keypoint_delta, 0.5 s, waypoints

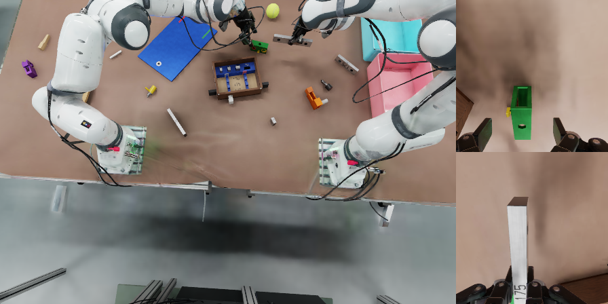R 297 907 726, -26 96 6, -18 2 -98, 14. L 131 968 787, 49 86 -13, 24 1 97, 74. Camera 1035, 0 98 22, 100 0 0

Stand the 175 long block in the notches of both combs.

R487483494505501485518503513 L418493470505498504501499496
